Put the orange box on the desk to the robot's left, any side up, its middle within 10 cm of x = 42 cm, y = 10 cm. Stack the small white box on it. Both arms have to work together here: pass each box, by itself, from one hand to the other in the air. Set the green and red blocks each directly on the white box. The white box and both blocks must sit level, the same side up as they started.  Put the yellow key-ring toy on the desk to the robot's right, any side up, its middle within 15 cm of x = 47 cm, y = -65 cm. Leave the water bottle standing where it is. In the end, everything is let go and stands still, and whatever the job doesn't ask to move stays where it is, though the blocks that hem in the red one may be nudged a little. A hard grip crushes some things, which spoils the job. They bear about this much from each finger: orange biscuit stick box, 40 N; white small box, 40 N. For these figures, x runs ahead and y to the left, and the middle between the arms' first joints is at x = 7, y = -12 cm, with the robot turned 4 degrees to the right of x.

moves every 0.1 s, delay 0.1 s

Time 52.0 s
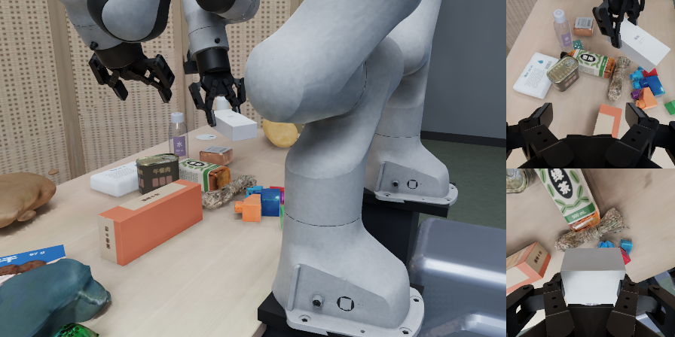C519 R481559503518592466589499545052e569437506 L447539464518578559596500471085e531438377

R463486469495527500500 L511491493503500499500
R464485469496528500500 L511491493503500499500
R464484468496528500500 L511491493503500499500
R465483468496527500500 L511491493503501499500
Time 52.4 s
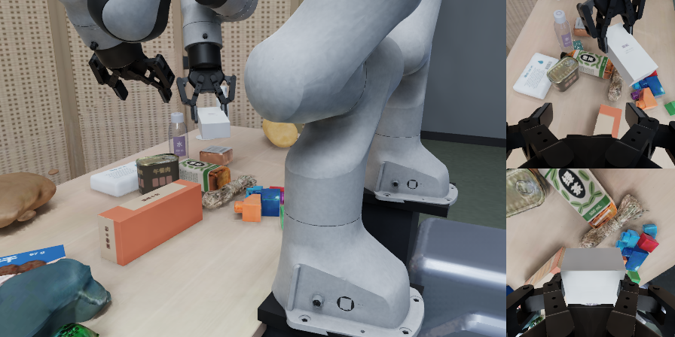C519 R472556498506592462599500514052e569437505 L447539464518578560596500471085e531438377

R467483469495525500500 L511491493503501499500
R474485473495519500500 L510491493
R477486475496516500500 L509492493
R480487477496514500500 L508493493
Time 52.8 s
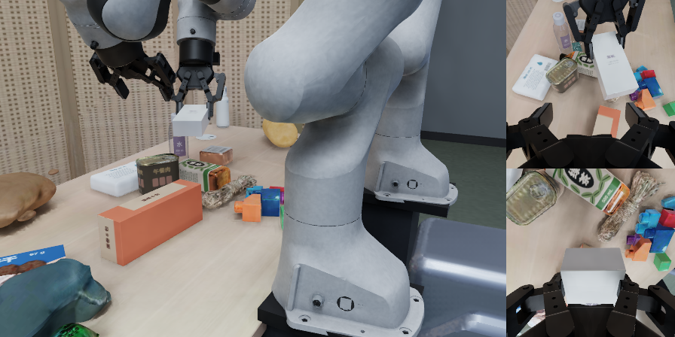C519 R465554494497592461600500492052e569437504 L448538464519578560596500471085e532438376

R481487478496512501500 L508494493
R483487478495511501500 L508494493
R485488479495509501500 L508494493
R486488480496508501500 L508494493
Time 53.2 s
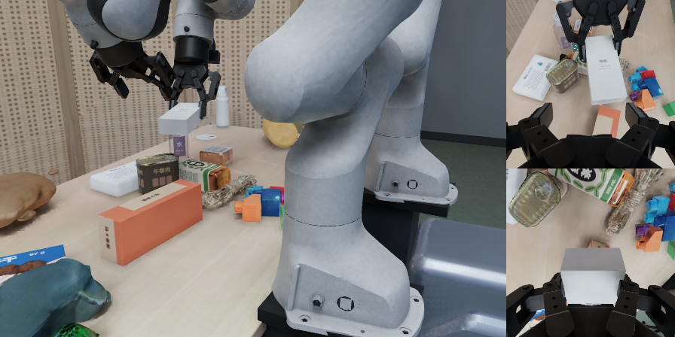C519 R461553492492592462598500480052e569437504 L448538464519577560596499471085e532439376

R486488480496508501500 L508495494
R485487479496508501500 L507497494e512503496
R488488480496506501500 L505500495e509502499
R490489482496504500500 L504502496
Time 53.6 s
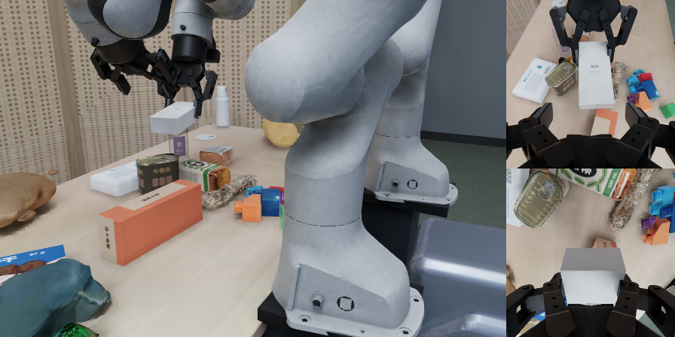C519 R459552491489592463596501473052e569437504 L449536463519576562596500471085e534439374

R492490483495502500500 L503503499
R493491484495501500500 L503503500
R493491484496501501500 L502503501
R494491485496501501500 L502503500
